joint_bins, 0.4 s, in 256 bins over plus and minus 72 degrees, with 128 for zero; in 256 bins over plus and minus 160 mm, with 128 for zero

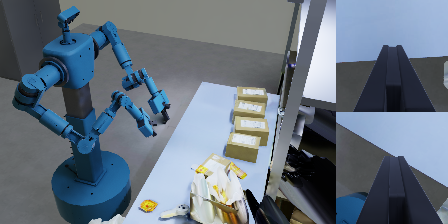R joints 146 -93 46 90 36 -98 -150, 552 -128 157, 36 36 -86, 50 -85 -15, 0. L joints -129 -113 148 -83 -1 104 -59, 574 25 166, 47 -9 -88, -8 -100 6, 0. Torso joints 201. Base. Camera 1111 -1522 1330, -27 78 -56, 95 33 0

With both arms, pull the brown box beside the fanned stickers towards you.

128 128 128 128 128 128 128 0 128 128 128 128 128 128 128 0 128 145 129 128
